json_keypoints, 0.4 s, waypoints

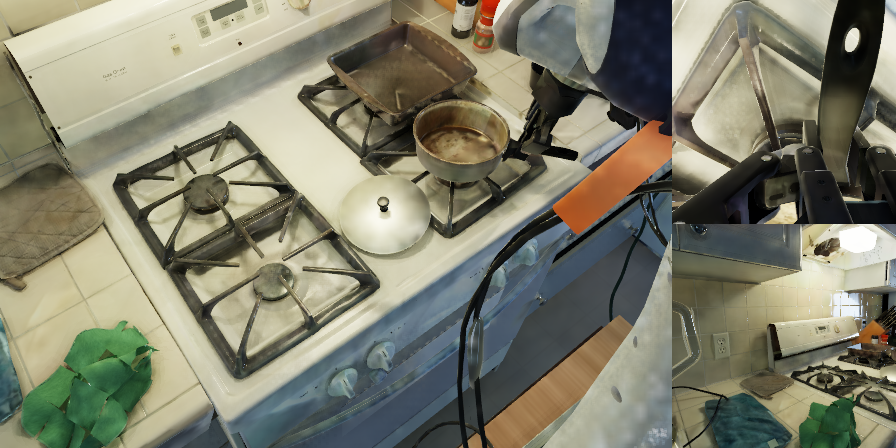R 407 -339 85, 12 12 -99, -61 79 2, 20. Camera 58 296 784, 47 -34 -81, -59 -81 -1
{"arm": {"points": [392.3, -353.5, 203.2, 418.5, -354.9, 84.5, 394.5, -323.5, 85.4]}}

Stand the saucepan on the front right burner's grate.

{"arm": {"points": [394.3, -359.0, 187.9, 417.1, -355.0, 69.8, 404.6, -338.8, 69.7]}}
